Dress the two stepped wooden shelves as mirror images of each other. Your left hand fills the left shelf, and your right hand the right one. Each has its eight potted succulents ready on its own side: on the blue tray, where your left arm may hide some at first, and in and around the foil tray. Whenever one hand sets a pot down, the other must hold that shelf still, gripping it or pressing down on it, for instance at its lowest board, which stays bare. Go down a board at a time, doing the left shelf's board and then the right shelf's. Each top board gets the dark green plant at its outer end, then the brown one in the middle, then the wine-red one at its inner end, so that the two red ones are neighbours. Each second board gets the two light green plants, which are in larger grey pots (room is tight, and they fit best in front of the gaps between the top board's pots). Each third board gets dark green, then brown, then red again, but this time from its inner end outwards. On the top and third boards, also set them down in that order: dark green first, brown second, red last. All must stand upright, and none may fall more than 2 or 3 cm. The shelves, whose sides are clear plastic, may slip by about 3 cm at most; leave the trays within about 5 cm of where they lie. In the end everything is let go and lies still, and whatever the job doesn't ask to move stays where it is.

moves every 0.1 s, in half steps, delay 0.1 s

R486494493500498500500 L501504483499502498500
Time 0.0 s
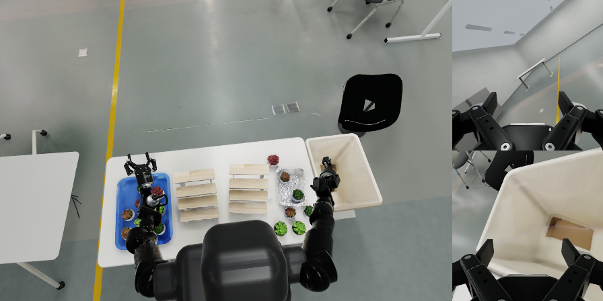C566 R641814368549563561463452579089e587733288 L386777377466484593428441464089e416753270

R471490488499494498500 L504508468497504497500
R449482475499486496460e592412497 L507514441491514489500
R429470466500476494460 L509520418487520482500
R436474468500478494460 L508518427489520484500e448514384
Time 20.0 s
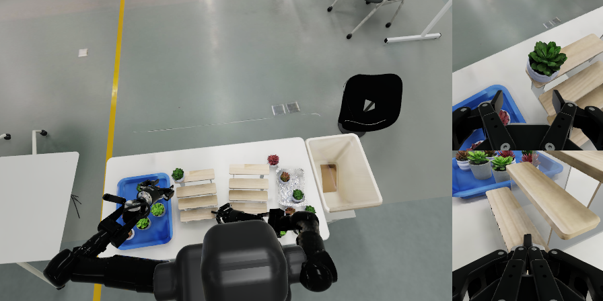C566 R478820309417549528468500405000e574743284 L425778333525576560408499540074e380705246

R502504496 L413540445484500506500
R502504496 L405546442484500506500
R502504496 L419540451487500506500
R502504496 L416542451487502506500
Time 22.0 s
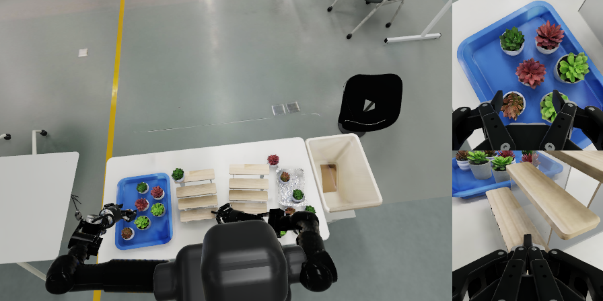C566 R478820309417549528468500405000e574743284 L377803309515591538408498540074e379703242

R502504496 L444550466487500503500
R502504496 L451548471489500502500
R502504496 L458544473491502502500
R502504496 L465538477491502502500
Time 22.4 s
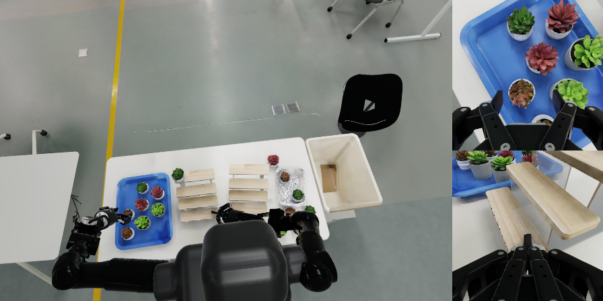C566 R478820309417549528468500405000e574743284 L370808306513593534408499539074e380706243

R502504496 L476536484493502501500
R502504496 L485532489
R502504496 L493530492
R502504496 L496528495
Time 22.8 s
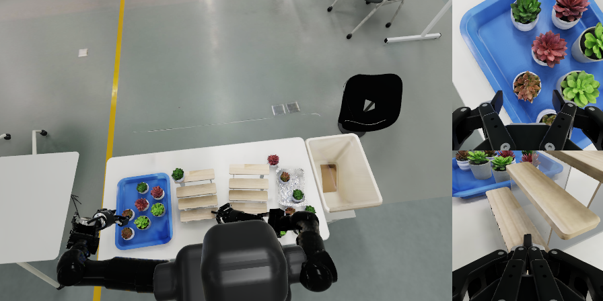C566 R478820309417549528468500405000e574743284 L367811305513594532408499540074e380709245

R502504496 L500526497e503512519
R502504496 L500524497e503512519
R502504496 L503520500
R502504496 L503514503
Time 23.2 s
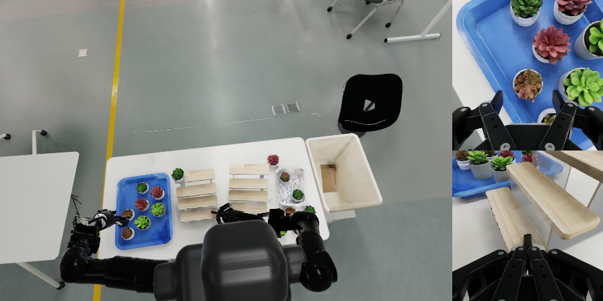C566 R478820309417549528468500405000e574743284 L366814305513594532408499540074e380711246

R502504496 L503510500
R502504496 L503508500
R502504496 L504506499
R502504496 L504504499
